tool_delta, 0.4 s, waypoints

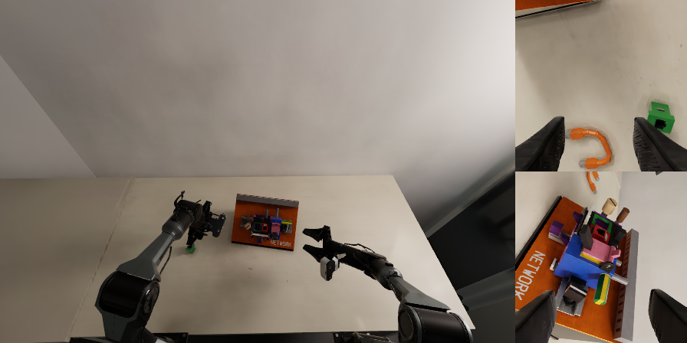R 189 744 352, -79 34 51, -14 -91 38, 70. L -187 787 420, 1 96 27, -31 26 -91, 52. Camera 926, 2 74 67, 100 -2 0

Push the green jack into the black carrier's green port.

R502496498500500500501 L448564540471510511501
